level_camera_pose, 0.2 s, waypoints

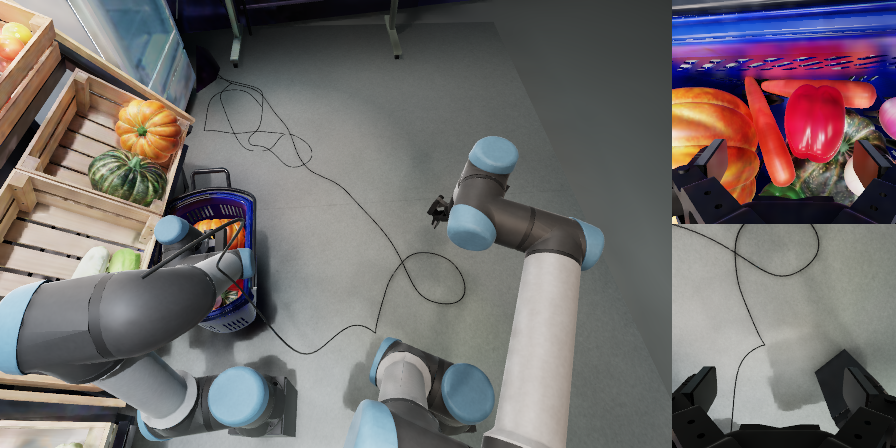R 270 733 431, 2 100 3, 75 1 -66, 85. L -387 1005 512, 12 97 21, 9 20 -98, 85. Camera 1362, -1 84 54, 100 2 0
R568683358502600503575501434085 L403751378512597521509520402085

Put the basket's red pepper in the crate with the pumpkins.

L402773374
